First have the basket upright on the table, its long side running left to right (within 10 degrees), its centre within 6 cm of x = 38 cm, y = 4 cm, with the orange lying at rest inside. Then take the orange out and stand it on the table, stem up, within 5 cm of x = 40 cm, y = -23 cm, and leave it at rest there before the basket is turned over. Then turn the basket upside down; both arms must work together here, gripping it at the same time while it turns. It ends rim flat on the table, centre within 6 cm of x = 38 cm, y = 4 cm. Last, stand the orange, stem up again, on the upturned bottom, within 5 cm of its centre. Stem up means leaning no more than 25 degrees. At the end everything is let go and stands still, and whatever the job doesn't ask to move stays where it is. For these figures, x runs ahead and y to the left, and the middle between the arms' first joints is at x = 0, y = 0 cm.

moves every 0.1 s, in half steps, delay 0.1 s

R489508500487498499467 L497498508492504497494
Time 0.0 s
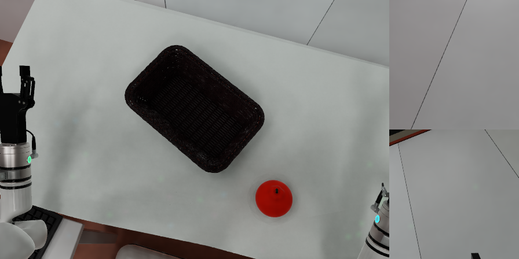C574 R598650295524445580594533495062e567646214 L410665331500460592594469486062e423650239

R489508500487498499468 L497496508488502496494
R490498497480494499480e600440519 L500496506479498495500e486498360
R480512504464492497500 L515500516460500486500e454480312
R469524508452490498500 L535500518444502468500e457466298
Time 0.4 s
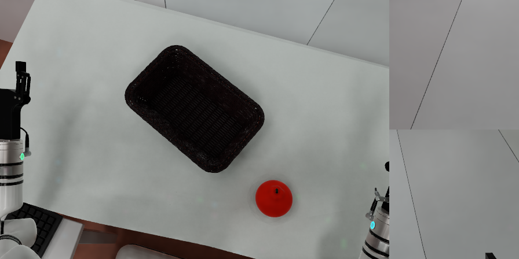C574 R592655295522461590594532491031e581636218 L404663334502467595596475489057e425650227

R471524514450490498500 L594522510430508448500e474456313
R469524519448490499500 L634542497421510441500e487454352
R467528520447490497500 L632548487423508451500e491464407
R467528520447490497500e535398534 L613542486428506464500e485480461
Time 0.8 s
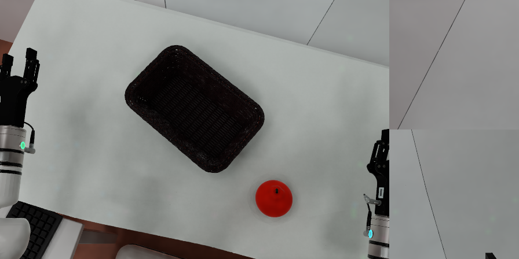C574 R584662298514499599595527486031e594617225 L420667337502507600587450501057e420646207

R468528517447490497500e524392534 L596538486433506473500
R467526515448492499500 L581530487443508480500
R464526508447492497500 L577524489450508481500
R461526505447490497500 L573522489450506481500
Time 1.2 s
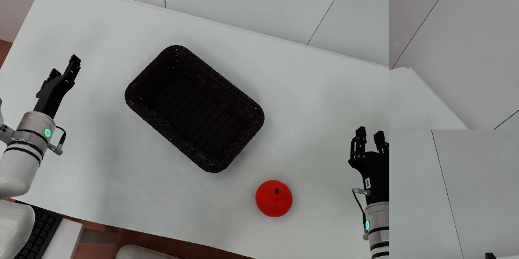C574 R576671299508538592597520483031e595595234 L437674334511548587577440523057e415646213

R459526499447490497500 L575520483450508481500e451506638
R455524496447490497500 L576516479452510482500e446490646
R448522484448490499500 L565516474454510486500
R445520474450490498500 L565520468450508483500
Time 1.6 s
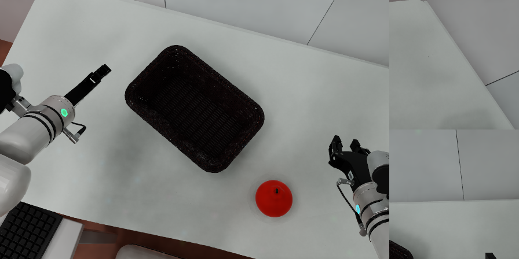C574 R567678296503572570598512483031e583571242 L451679329523574564569441542057e410646237

R439524455448490499500 L562524461450508481500
R430524448448486499500 L560524457452508482500
R422524438448480495500 L556528452450508481500e509474567
R430530426447486495500e390480511 L556530452450508481500e510476558
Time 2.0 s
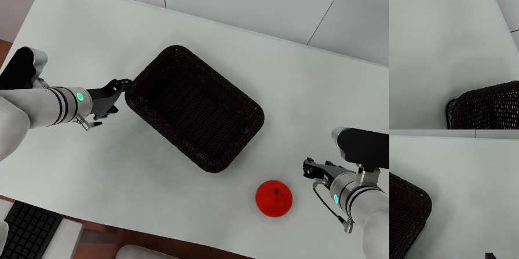C574 R555685284500593537599506485031e559556248 L464686319537587531564451559057e412642255

R439530432449486496500 L549528459455504483500
R447528441454488499500 L549524466459504484500
R460520460465492499500 L536518477470504488500
R475516473476496499500 L525510488480504493500
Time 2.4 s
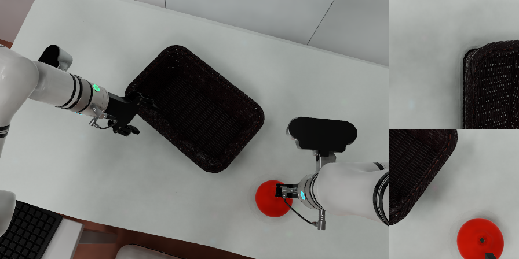C574 R544690272500600505600501491031e546556251 L473692312548588504561464570057e415639263

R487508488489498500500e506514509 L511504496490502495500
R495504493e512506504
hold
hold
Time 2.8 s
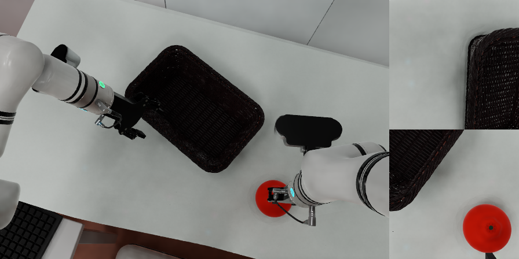C574 R543691271500600500600500492031e546558252 L475692311549587499561466571057e417637266

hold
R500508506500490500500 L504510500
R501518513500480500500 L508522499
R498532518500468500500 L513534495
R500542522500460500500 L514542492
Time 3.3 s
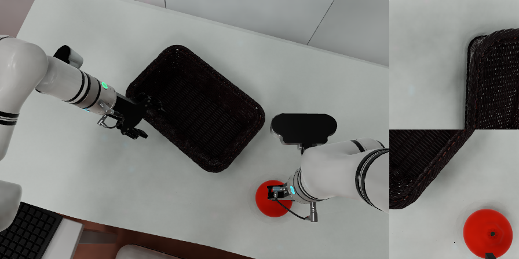C574 R543694274500600501600500507031e547561254 L476696311550587500561465571057e418638265

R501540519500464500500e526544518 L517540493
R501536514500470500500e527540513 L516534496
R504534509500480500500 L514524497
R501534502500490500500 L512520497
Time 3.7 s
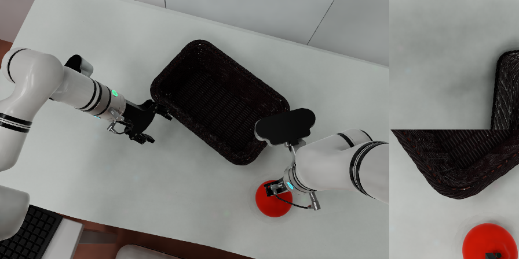C574 R543701278500600502596500528031e551569257 L479702311550587499561466572057e420640263

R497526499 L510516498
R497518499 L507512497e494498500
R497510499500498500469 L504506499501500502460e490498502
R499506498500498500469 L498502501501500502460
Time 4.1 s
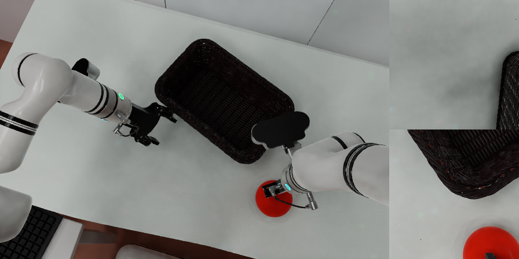C574 R543705278499600502595500530018e551572258 L481705310549587499561466571044e420640263

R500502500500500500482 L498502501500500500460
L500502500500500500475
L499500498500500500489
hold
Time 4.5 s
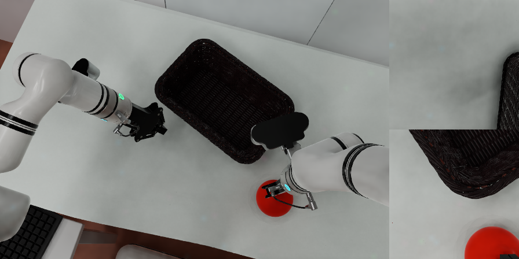C574 R543705278499600502595500531002e551572258 L481705311549587499561466571000e420640263

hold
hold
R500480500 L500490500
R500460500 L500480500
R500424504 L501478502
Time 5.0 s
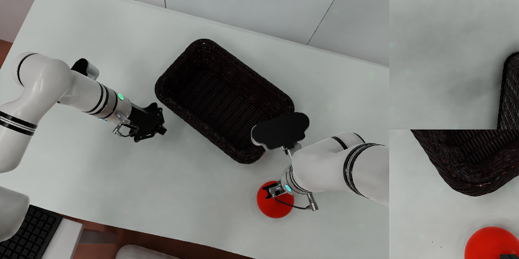C574 R543702277500600501595500531002e551568256 L480703310549587499561466571000e419639264

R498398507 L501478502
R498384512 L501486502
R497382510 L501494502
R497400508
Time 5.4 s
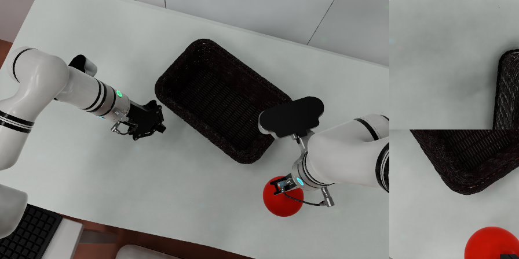C574 R543681277500600501595500530002e553555249 L480701310549587499561466571000e419639264

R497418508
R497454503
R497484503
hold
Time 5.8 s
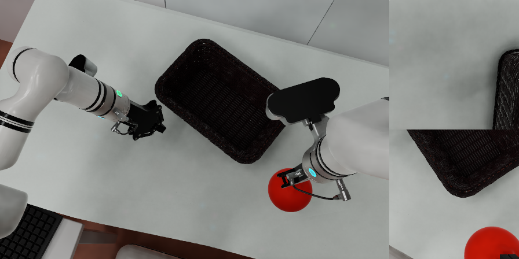C574 R543671278500600502595500530002e555547244 L480701310549587499561466571000e419639264

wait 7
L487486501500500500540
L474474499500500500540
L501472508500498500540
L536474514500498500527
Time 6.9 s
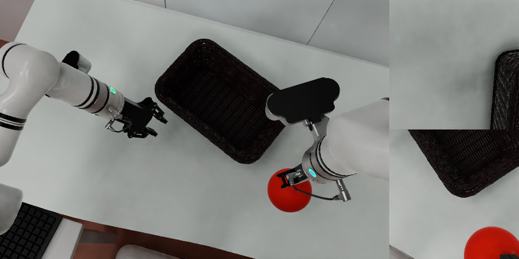C574 R543671278499600502595500530002e555547243 L478696311549587499561466572041e419638266

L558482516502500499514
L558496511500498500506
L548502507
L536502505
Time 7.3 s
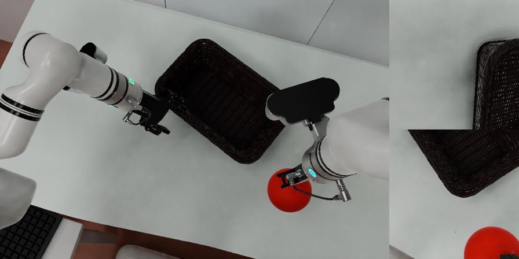C574 R543671278499600502595500530002e555547243 L490693314550587501560465573055e423636269

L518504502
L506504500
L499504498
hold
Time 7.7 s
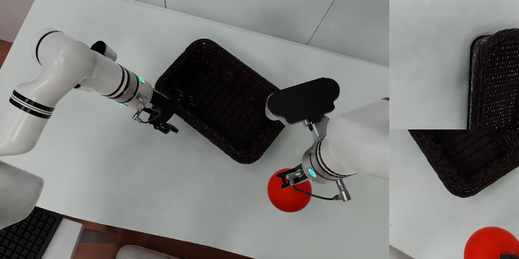C574 R543671278499600502595500530002e555547243 L492694315550587500560466573055e426636270

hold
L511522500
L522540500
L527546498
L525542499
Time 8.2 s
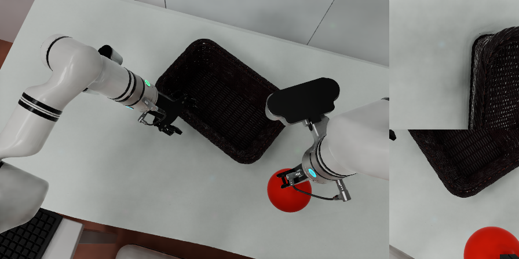C574 R543671278499600502595500530002e555547243 L495700315549587501560466573055e428637269

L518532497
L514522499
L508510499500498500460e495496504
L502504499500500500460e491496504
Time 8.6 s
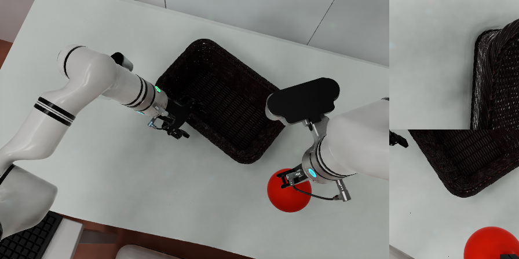C574 R543671278499600502595500530002e555547243 L498705314549587500559466573044e430637269

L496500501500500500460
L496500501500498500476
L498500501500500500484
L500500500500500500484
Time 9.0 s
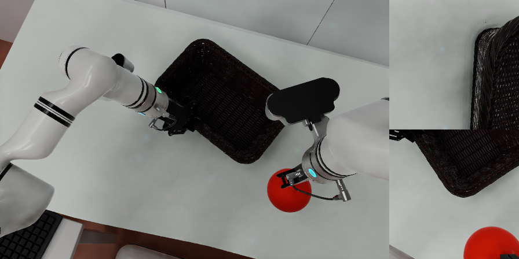C574 R543671278499600502595500530002e555547243 L498705314549587501559466573017e429637269

L500500500500500500484
L500490500
L500480500
L501476504
L502476506
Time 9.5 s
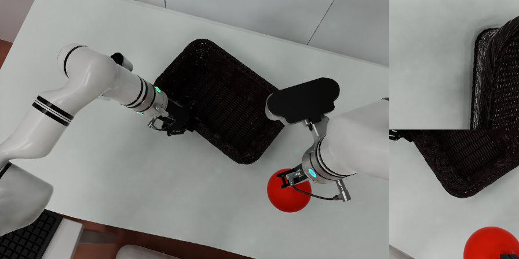C574 R543671278499600502595500530002e555547243 L497703314549587500559467573017e429636270

L503484503
L503492503e491494506
L503496501e491496506
L501496504
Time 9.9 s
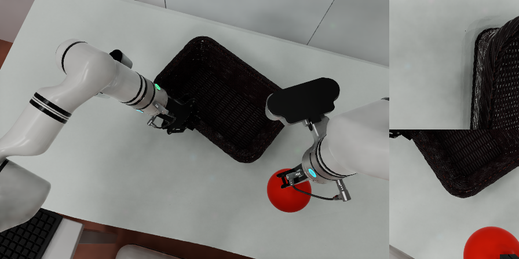C574 R543671278499600502595500530002e555547243 L497701314549587500560466573017e428636271

L503496503
L503498501
hold
hold
hold
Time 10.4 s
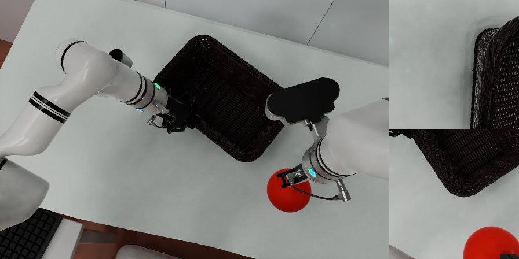C574 R543671278499600502595500531002e554547244 L498701314549587501559466573017e427637269

hold
R495500504500512500499 L500500478500494500490
R491500506497522499499 L500500457500486500490
R488502509497536499499 L500504423500480500490
R487502510497548499499 L499504406500474500490
R485502510499552496499 L498506397498472501490e472538412
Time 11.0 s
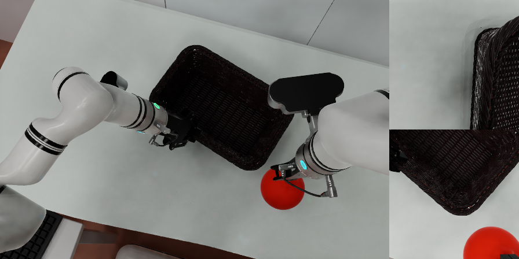C574 R540670280499600501600501504002e551548245 L498700301549587509547465581017e424643257

R483502511499552496499e485512510 L499504399498470501490e471528417
R480502510497552499499e494514513 L496504409501474502490
R485504510497550499499 L497506417501476502490
R482504509497552499499 L499514442500484500490
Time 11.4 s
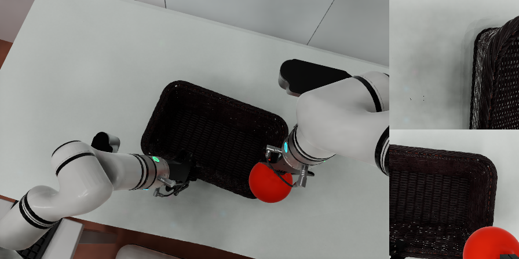C574 R535670282500600500593500464002e547549246 L498701282545587518530466589017e421649242

R481504512497554499499 L499522466500490500490e472498479
R481502512497554499499e492516512 L497520488502494499490e463492510
R482502509497552497499e498518512 L495516498
R485504510497550497499 L495510504501500502540
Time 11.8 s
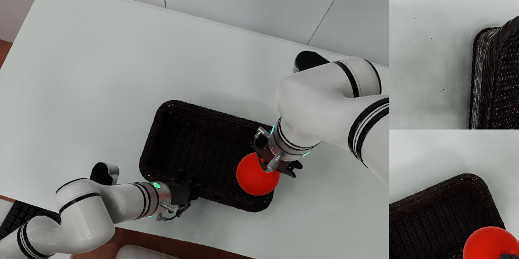C574 R531670285500600499571499429002e543552248 L498704277546587520526465590017e417649237

R483506511497552499499 L498506501501498502540e483492528
R482504509497552499499 L498504501501500502533e478488537
R483502511497552499499e494518511 L494504502501504502513
R483502511497554497499e498520512 L482480498
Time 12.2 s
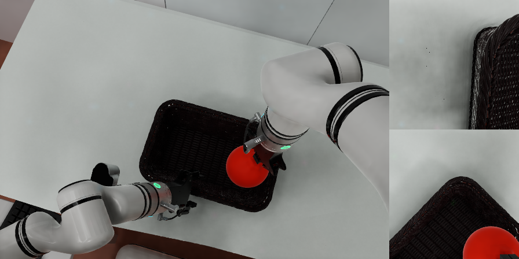C574 R526670288499600497537498407002e540555250 L499704277546587520526466590055e414647242

R485504510497552497499 L472460494
R480506508497552499499 L466448533493500505500e483472576
R480506510497552499499 L460448574486500508500e489456618
R483504511497552499499e497520510 L469454611486500508500
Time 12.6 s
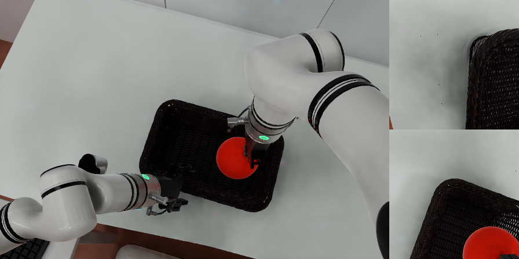C574 R522670291498600496497496400002e538558252 L492695284544589515526471592055e413643252

R483502511499552498499e502520510 L476466619481500507500
R485530510497550499499 L485482626480500508500
R482556509497546499499 L493492630480498508500
R494598500497526497499 L502502615483498507500
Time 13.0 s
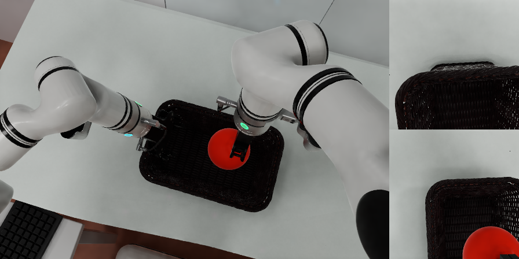C574 R517675293497600496460495409002e537565255 L488693308538592500528488595055e419631273

R501624497497508499499e505590530 L510506601487498505500
R505616491e514588525 L510506574491498504500
R505594491 L509498555494496502500
R500564496 L505494530
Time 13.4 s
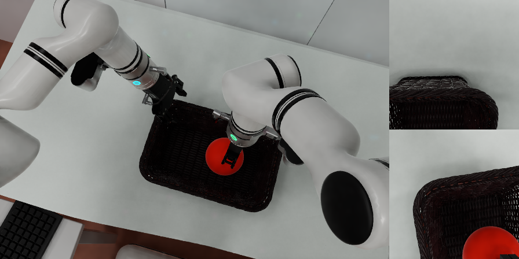C574 R517696294497600496456495410002e536579259 L489696322535593492529497596055e430620284

R500546494 L505490517
R503530497 L500494511
R505522496 L499494509
R506512498e510514503 L499492509
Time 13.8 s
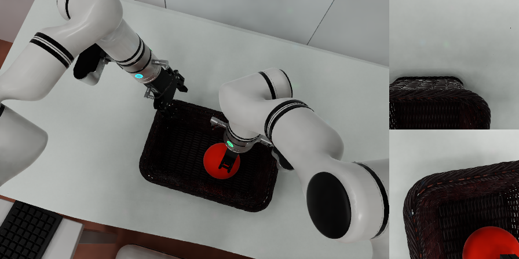C574 R516702293497600495456494410002e536585259 L489695324536593492528497596055e432617285

R506506500e512508502 L499492509
R504502500499500498529 L500496506
R504500500499500498529
R501502497500500500521
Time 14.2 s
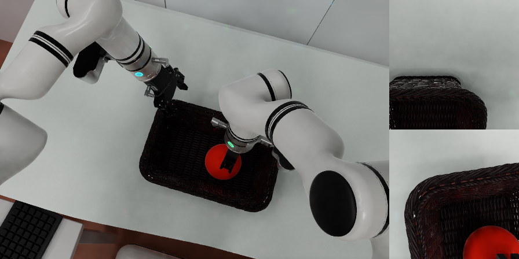C574 R518703294498600495457495410025e537587260 L490694324536593493528497596055e432617286

R499504498
hold
hold
R500502496
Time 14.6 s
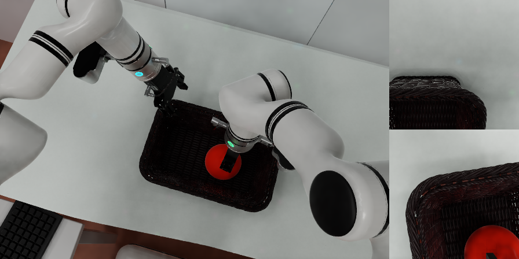C574 R517703294498600495457495410029e537586260 L489694325536593493527497596055e432617286

R499484498
R497466503
R485454517
R476450520
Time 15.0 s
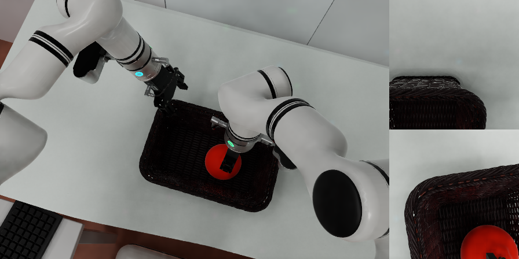C574 R517698294498600495457494410029e536584259 L489694325536593493527497596055e432617286

R473460519
R477472513
R486488503
R494496500
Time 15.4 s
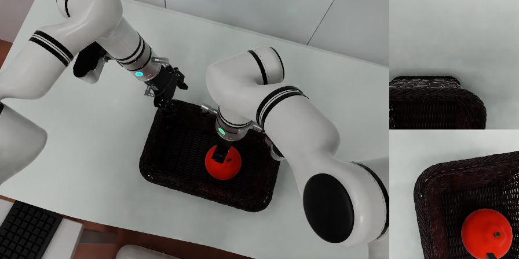C574 R512692296498600495457495410029e534582259 L489694325536593493527497596055e432617286

hold
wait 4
R509512496504492499500
R518524491507484495500
R526532490509480494500
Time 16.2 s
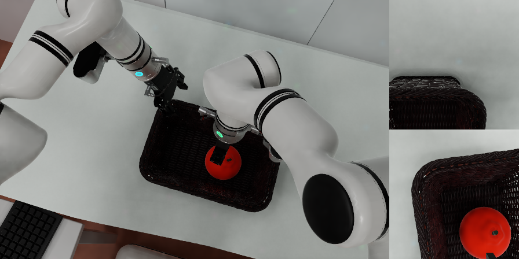C574 R513695294499600497462497408029e534581259 L489694325536593493527497596055e432617286

R529536493510478494500
R524532495507486495500
R513526501503494497500
R509522501
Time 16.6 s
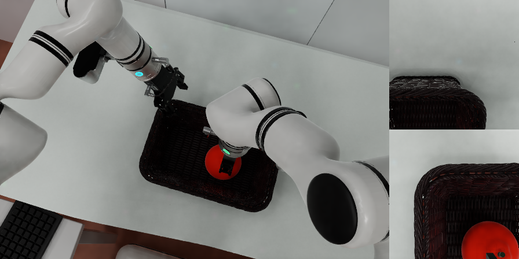C574 R516701293502600502471502404029e534581259 L489694325536593493527497596055e432617286

R507518497
R507510502500500500470
R507504502502500499470
R505502502502500499483
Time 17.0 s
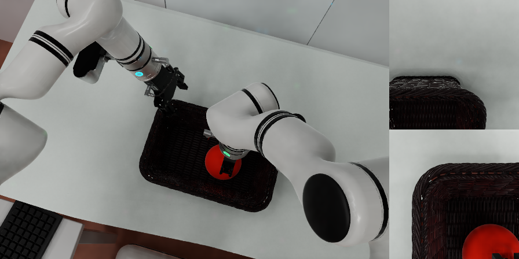C574 R516703293501600502472502404003e534582259 L489694325536593493527497596055e432617286

R505500502
R508500503
R508500503
R506500504
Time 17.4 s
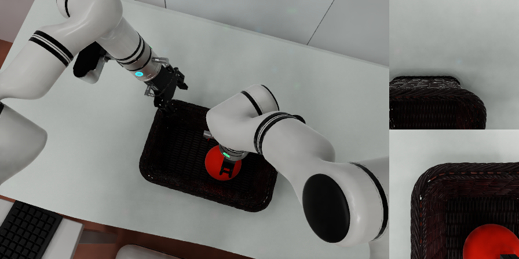C574 R517703293502600502472502404001e534582259 L489694325536593493527497596055e432617286

R503482501
R502466499
R501434504
R499412503
